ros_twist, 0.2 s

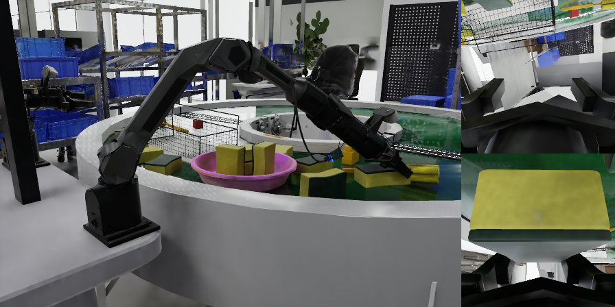R 544 -576 71, 65 -46 -61, 56 83 -1, 50. L 182 272 176, 98 -16 -11, 17 97 17, 85. Camera -315 -960 327, 65 72 -25, 74 -67 0

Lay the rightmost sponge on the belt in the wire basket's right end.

right_twist: {linear: {x: 0.095, y: 0.213, z: 0.118}, angular: {x: -0.23, y: 0.08, z: -0.01}}
right_gripper: {position: 0.036}
left_twist: {linear: {x: 0.000, y: 0.000, z: 0.000}, angular: {x: 0.00, y: 0.00, z: 0.00}}
left_gripper: {position: 0.085}
